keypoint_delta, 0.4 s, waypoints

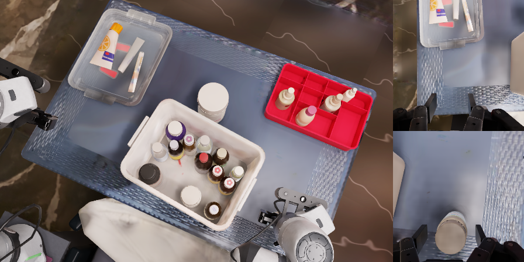R 235 1019 16, 6 98 19, 95 0 -31, 71. L -373 821 258, 12 97 22, 90 -1 -45, 48. Camera 1113, 0 97 26, 100 0 0

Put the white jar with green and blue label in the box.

R499502496539500490461500514 L500501501504499497496499501
